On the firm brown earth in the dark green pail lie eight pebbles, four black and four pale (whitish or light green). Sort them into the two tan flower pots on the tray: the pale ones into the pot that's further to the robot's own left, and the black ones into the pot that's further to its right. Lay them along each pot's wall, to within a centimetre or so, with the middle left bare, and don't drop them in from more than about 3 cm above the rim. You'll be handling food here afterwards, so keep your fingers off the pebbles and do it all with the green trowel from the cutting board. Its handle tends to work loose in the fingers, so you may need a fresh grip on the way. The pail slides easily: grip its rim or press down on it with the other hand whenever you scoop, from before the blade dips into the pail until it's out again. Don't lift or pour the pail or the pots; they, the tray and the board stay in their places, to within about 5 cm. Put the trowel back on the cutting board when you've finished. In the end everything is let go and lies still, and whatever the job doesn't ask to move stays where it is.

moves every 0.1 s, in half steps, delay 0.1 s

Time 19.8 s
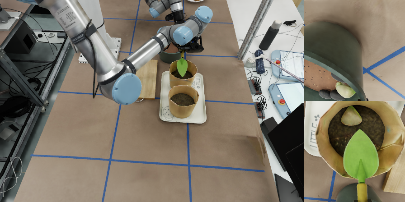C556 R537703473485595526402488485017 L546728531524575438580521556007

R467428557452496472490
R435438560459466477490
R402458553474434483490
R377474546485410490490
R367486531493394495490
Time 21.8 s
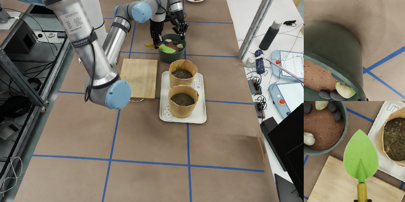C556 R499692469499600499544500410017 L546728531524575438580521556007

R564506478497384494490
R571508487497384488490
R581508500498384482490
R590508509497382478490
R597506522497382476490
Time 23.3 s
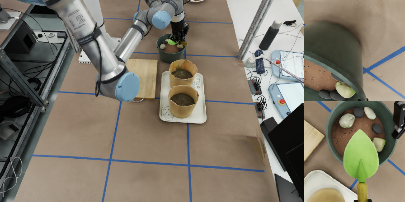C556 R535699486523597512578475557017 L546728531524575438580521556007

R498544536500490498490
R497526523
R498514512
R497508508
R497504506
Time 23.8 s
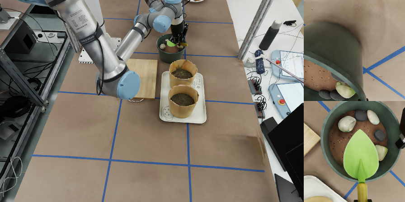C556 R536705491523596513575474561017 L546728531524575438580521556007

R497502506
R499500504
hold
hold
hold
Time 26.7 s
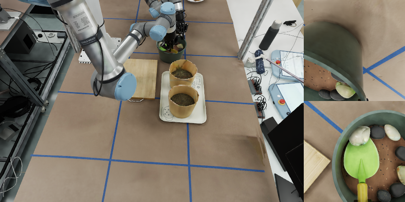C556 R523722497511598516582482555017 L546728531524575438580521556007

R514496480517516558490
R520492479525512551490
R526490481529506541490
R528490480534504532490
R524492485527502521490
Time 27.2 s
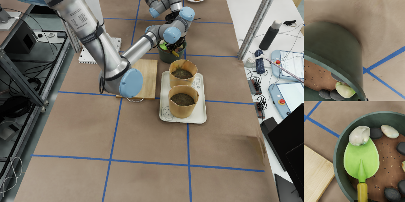C556 R525722494484595525588502548017 L546728531524575438580521556007

R517494490520502512490
R511496491511500507490
R505498493504500503490
R503500494
R503500494
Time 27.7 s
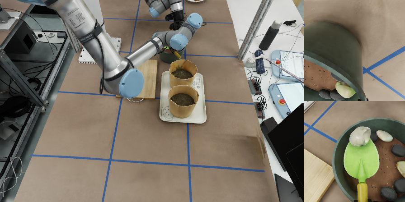C556 R527721493477591534588504548017 L546728531524575438580521556007

R501500496
hold
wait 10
R500486500504502501490
R500472498506502503490
R499448476511512507490
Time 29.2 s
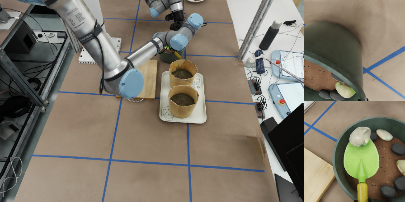C556 R527720492477591535588504547017 L546728531524575438580521556007

R500426452515520508490
R495432410513540506490
R491444376511556505490
R484460353506570501490
R480474341502578502490
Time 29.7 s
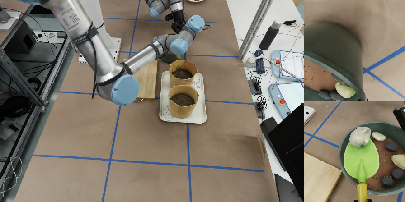C556 R527712483480588543594505534017 L546728531524575438580521556007

R476480342500584500490
R475484346500586500490
R474486356500588500490
R475488366500590500490
R476488376500590498490
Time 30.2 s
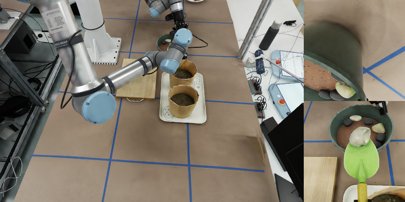C556 R523710460500588548600505492017 L546728531524575438580521556007

R480488386500590498490
R485488399500584498490
R489490411500580500490
R493500430492566503490
R497512446485556508490
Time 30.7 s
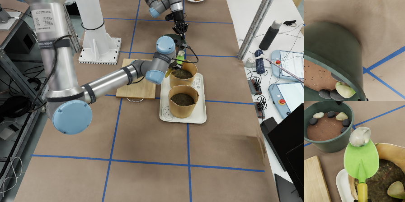C556 R520708443521588542586504449017 L546728531524575438580521556007

R500522468474538517490
R502532484467522524490
R506526499462512531490
R509516509458504535490
R510508515456500534490
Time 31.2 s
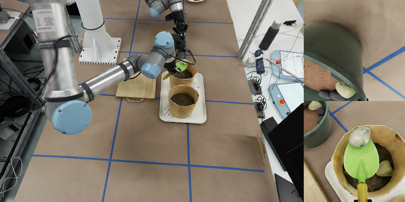C556 R521711438519595525574503433017 L546728531524575438580521556007

R512502517456498532490
R512500517455494526490
R514502516454490520490
R514504514455488512490
R514506512457484507490
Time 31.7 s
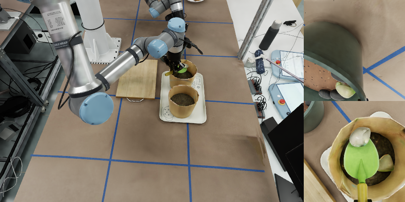C556 R523712441505600503575498433017 L546728531524575438580521556007

R513504510460482501490
R511504511461482497490
R511504509465482494490
R509504509469482494490
R506500497475486497490
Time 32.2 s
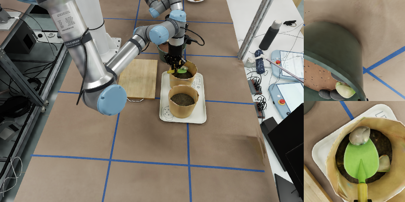C556 R524713442505598482580485442017 L546728531524575438580521556007

R502498486482490500490
R502480469477494513490
R503464457471496524490
R502458453471498526490
R504454449475500523490
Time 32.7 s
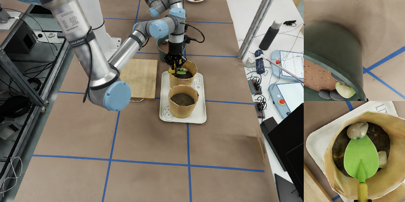C556 R525711440503595470583481448017 L546728531524575438580521556007

R501466462482500516490
R501478474489500509490
R502488484495500505490
R503494492
R503496496
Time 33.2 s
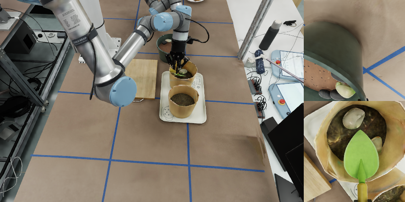C556 R525707434495592462585483450017 L546728531524575438580521556007

R504496498
hold
hold
hold
hold
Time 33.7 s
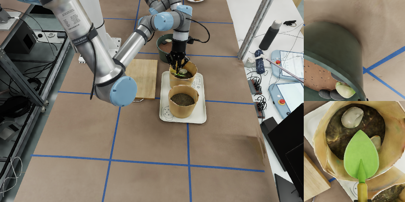C556 R525706434495592461585484450017 L546728531524575438580521556007

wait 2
R496494497508508501490
R491486491515514504490
R482466484531524502490
R475448475542530499490
R468432472553528491490
R466422470558526483490
R468430500552508479490
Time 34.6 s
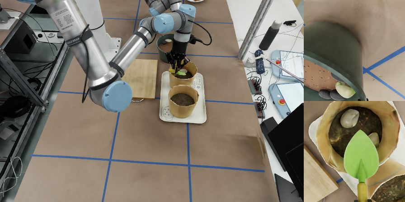C556 R523701431492597478578492438017 L546728531524575438580521556007

R471442530542492479490
R479462571526472479490
R485478603512456480490
R492490628502446482490
R496498644496438480490
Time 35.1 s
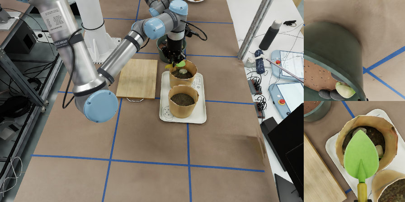C556 R519693437503600497581496442017 L546728531524575438580521556007

R501498657494434481490
R502498663494434481490
R505498671494432481490
R506498675494434481490
R506500679492434481490
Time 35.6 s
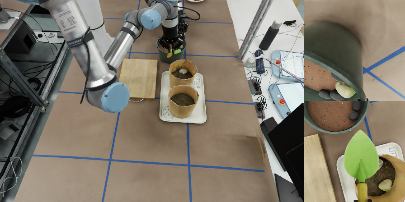C556 R520693460514599496595485472017 L546728531524575438580521556007

R507502683492434481490
R501532673492444483490
R496562664494454487490
R490578630497470490490
R488586600497480494490
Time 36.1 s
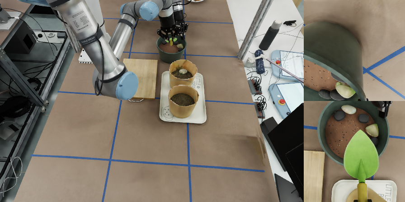C556 R521696485524597498597476503017 L546728531524575438580521556007

R488566566500490498490
R491546539
R493526523
R496514513
R497506506
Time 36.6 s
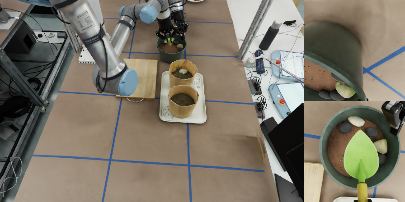C556 R520705495526597499596475509017 L546728531524575438580521556007

R497504504
R497502504
hold
hold
hold
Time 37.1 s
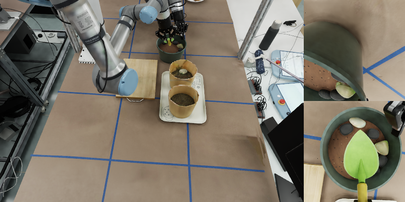C556 R520705496525597499596475509017 L546728531524575438580521556007

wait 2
R500518498498500498490
R498538498496502499490
R498562500494504499490
R496580499492506499490
R496576499494504499490
R498566498496504499490
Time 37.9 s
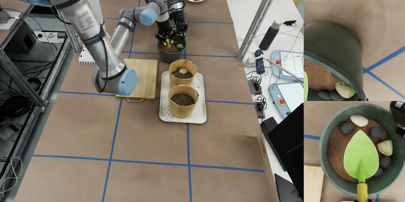C556 R519711496526596497596474509017 L546728531524575438580521556007

R491550505500502498490
R485536510504502500490
R478528517508500499490
R472522522510500499490
R471520524510500499490
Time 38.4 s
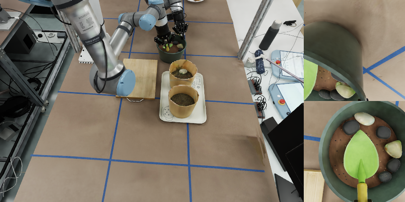C556 R518718498527596497596473507017 L546728531524575438580521556007

R469518526510500499490
R473514524510500499490
R476510519508500499490
R483508510511504507490
R490506501514508514490
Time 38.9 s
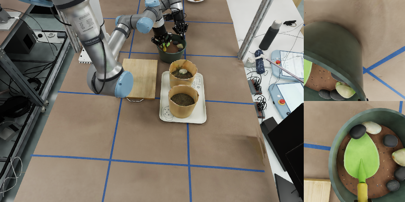C556 R514721501527596502596472506017 L546728531524575438580521556007

R491506495522514530490
R496504486527520541490
R498502482534520546490
R500498480538520548490
R505496475545514539490
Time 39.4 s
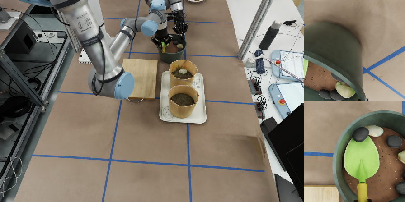C556 R512722501513598512599487497017 L546728531524575438580521556007

R508498471550510530490
R512494468547506518490
R516492468543504509490
R513492472531502504490
R509494479520500501490
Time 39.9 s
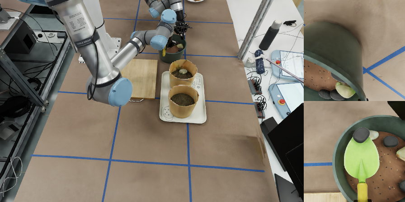C556 R513721498500594535599503490017 L546728531524575438580521556007

R506496485510500501490
R505498489
R503500494
R503500494
R503500496
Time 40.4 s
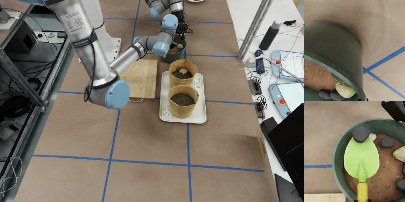C556 R514720497500591541599505491017 L546728531524575438580521556007

R501500496
hold
hold
hold
hold
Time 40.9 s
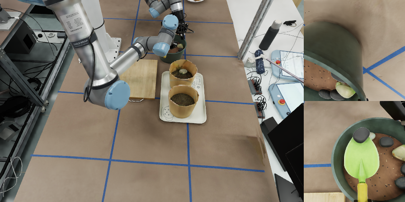C556 R514721496500591541599505490017 L546728531524575438580521556007

hold
R500486500504500498490
R500472500507500495490
R503448475513502492490
R506428453517502490490
R508434404515504492490
R511444366511506493490
R513460329507508495490
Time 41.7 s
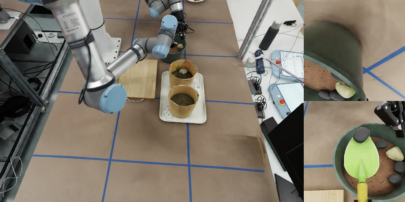C556 R515714490503589546599502490017 L546728531524575438580521556007

R514474305504510498490
R516482290502512498490
R515486284500512500490
R517490280500512500490
R517490280500512500490
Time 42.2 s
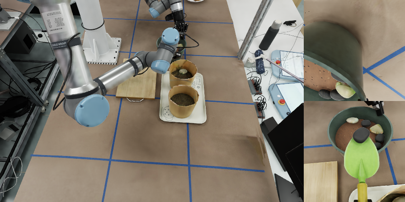C556 R517710461507588548599500484017 L546728531524575438580521556007

R517492278500512500490
R516494276500512500490
R514494276500510500490
R514494276500510500490
R515494278500510500490
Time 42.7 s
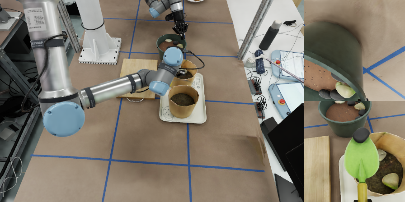C556 R520708428510588547598500478017 L546728531524575438580521556007

R515494278500512500490
R515494295498512500490
R514496309498510500490
R509508350490508503490
R506518384481506508490
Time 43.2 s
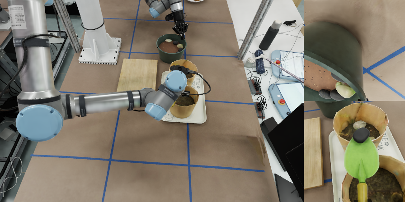C556 R523708396513588546596500472017 L546728531524575438580521556007

R503526429469504512490
R502532464460502515490
R501522490452502516490
R499516508448500519490
R502508518447498515490
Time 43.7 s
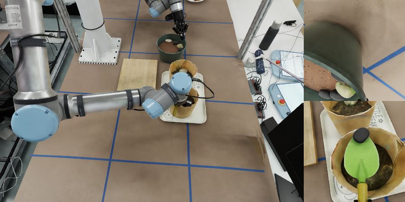C556 R524711385508595530595501470017 L546728531524575438580521556007

R503504522447496511490
R503502522448492502490
R505504524451490498490
R505504522455486492490
R507504521460484487490
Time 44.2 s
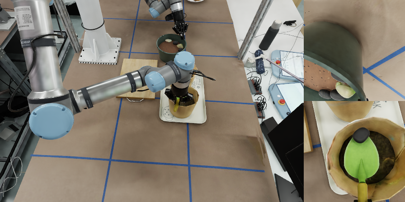C556 R524712387504600503596497472017 L546728531524575438580521556007

R506502519466482484490
R508502519469480482490
R508502517473480481490
R506502513475480481490
R506500501480486486490
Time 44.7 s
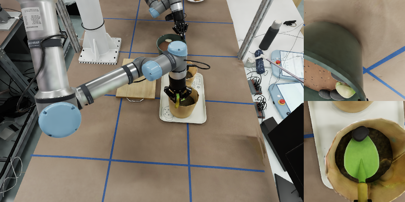C556 R526713390513598486597485482017 L546728531524575438580521556007

R507498491485490492490
R513480488476494501490
R517464488465496508490
R518458484465498510490
R517456478467498510490
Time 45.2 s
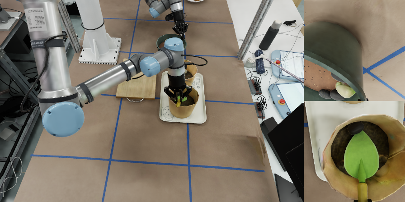C556 R527711388516595474597480489017 L546728531524575438580521556007

R514468480479498507490
R508480487486498504490
R505488493494500503490
R504492498
R504496500
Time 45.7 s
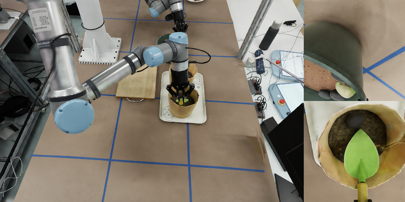C556 R529707386513592464598483492017 L546728531524575438580521556007

R502498502
hold
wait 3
R499492494504506503490
R497484490509514509490
R494468481520524516490
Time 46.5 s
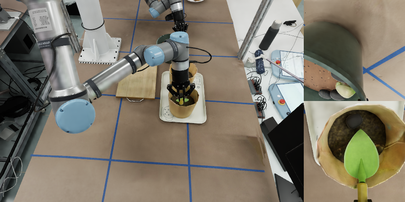C556 R529706386512593464598484491017 L546728531524575438580521556007

R491454473531532522490
R488440467545530519490
R485428462554528513490
R482430488553522505490
R478436517550518500490
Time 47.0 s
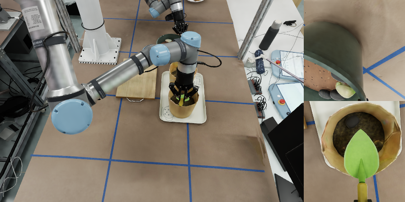C556 R528699382499598480597496475017 L546728531524575438580521556007

R475454574533512494490
R473468624521508491490
R472480667509506489490
R468490697501506488490
R468494714496504486490
